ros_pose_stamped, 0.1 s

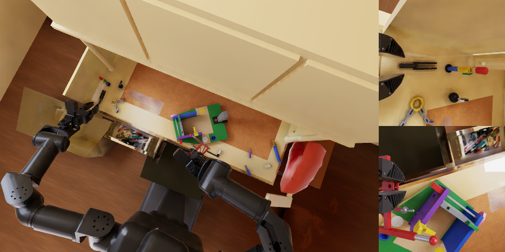R 391 27 138, 25 30 -92, 93 -32 16, 14. L 432 656 41, 70 4 -71, 6 -100 -1, 27. Camera 413 46 1126, 11 4 -99, 38 -93 0
right_pose: {position: {x: 0.3912, y: 0.0275, z: 0.1384}, orientation: {x: -0.788, y: -0.582, z: -0.194, w: 0.045}}
right_gripper: {position: 0.0140}
left_pose: {position: {x: 0.4325, y: 0.6561, z: 0.0409}, orientation: {x: -0.925, y: -0.025, z: -0.379, w: 0.013}}
left_gripper: {position: 0.0272}

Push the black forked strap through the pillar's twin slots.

right_pose: {position: {x: 0.3912, y: 0.0274, z: 0.1384}, orientation: {x: -0.789, y: -0.582, z: -0.194, w: 0.044}}
right_gripper: {position: 0.0000}
left_pose: {position: {x: 0.4397, y: 0.6568, z: 0.0378}, orientation: {x: -0.924, y: -0.026, z: -0.380, w: 0.015}}
left_gripper: {position: 0.0280}
